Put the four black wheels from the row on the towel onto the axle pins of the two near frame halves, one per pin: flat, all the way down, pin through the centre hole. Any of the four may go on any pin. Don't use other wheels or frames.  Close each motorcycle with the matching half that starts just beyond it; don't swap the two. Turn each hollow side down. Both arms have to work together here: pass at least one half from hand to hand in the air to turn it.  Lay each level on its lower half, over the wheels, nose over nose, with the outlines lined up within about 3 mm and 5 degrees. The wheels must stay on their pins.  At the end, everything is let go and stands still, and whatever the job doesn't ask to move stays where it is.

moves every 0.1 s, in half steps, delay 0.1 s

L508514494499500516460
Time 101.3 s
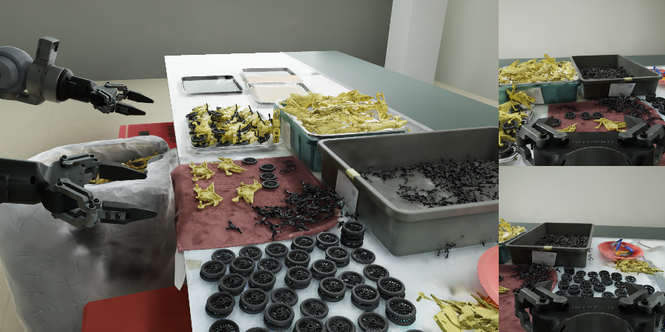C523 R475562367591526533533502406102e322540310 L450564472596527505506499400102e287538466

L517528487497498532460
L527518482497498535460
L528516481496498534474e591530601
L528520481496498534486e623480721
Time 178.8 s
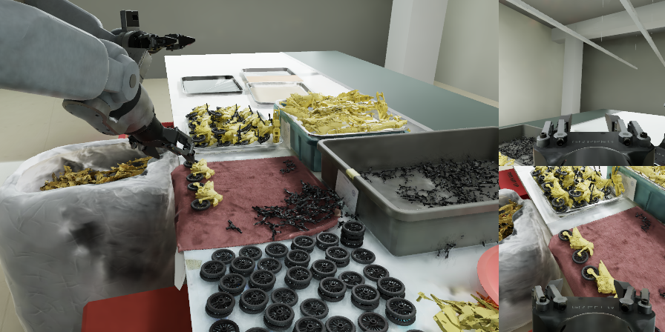C523 R465582442520570569596501471074e442500305 L465530495571485431430494429050e336493536

R488494471
R488494471
R491496469e494476476
R492496476e498476484
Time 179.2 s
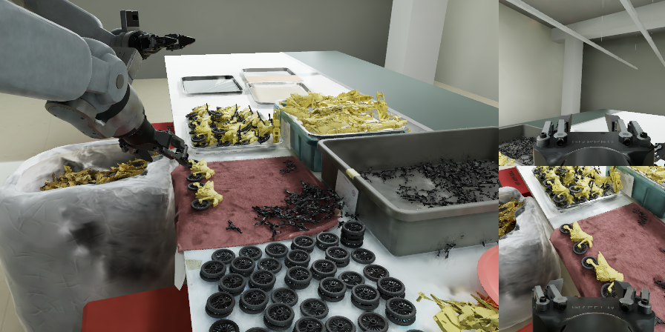C523 R464581436520569569596502471074e439498299 L465530495571485431430494429050e336493536

R494496479
R495498484
R493498488
R493498485
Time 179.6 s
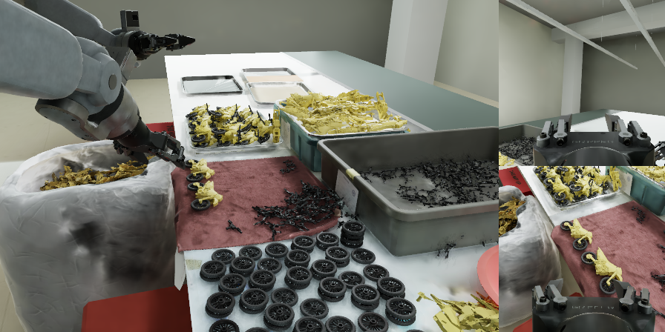C523 R463581432520569569596501471074e438495296 L465530495571485431430494429050e336493536

R493496485
R494498489
R496498495
Re504492502
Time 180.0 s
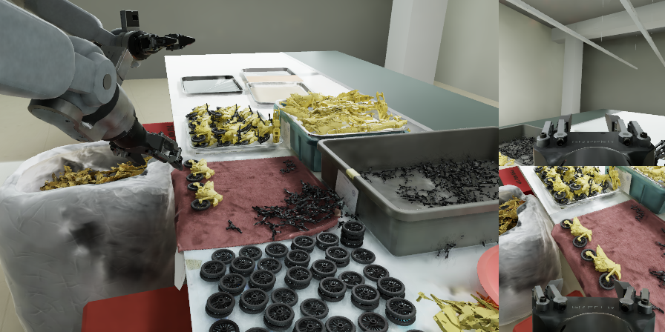C523 R462580429520569569596502471074e437494294 L465530495571485431430494429050e336493536

Re505492504
hold
R497500502
hold
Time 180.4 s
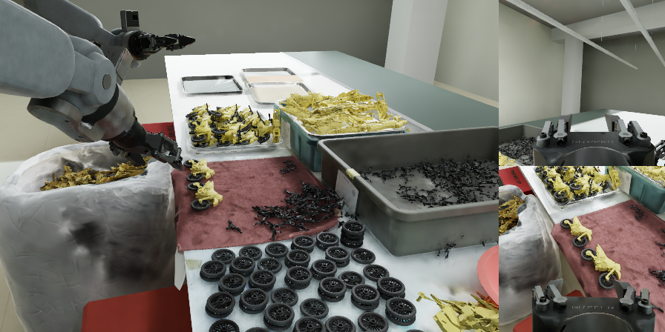C523 R462580429519569569596502472074e437493294 L465530495571485431430494429050e336493536

hold
hold
hold
hold
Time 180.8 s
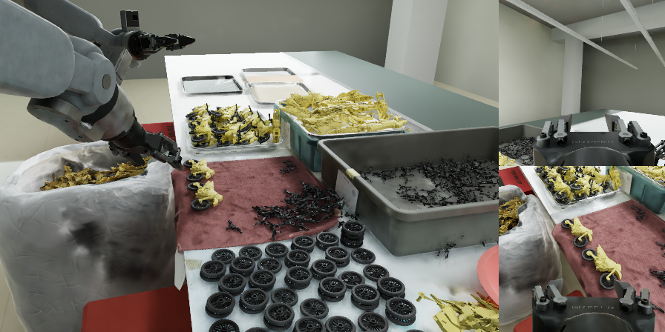C523 R462580429519569569596502472074e437493294 L465530495571485431430494429050e336493536

hold
hold
hold
hold
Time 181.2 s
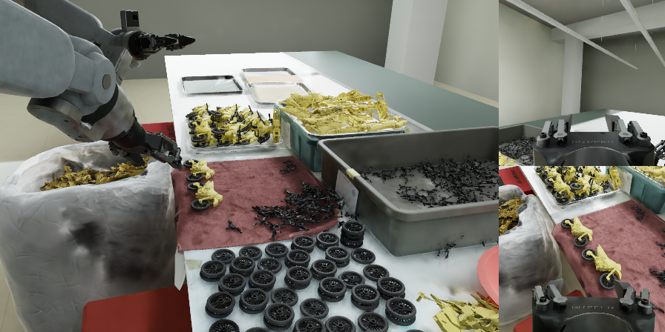C523 R462580429519570569596501472074e437493294 L465530495571485431430494429050e336493536

hold
hold
hold
hold
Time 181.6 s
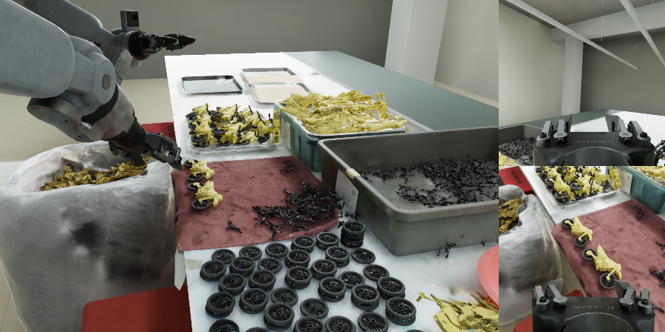C523 R462580429519570569596501472074e437493294 L465530495571485431430494429050e336493536

done
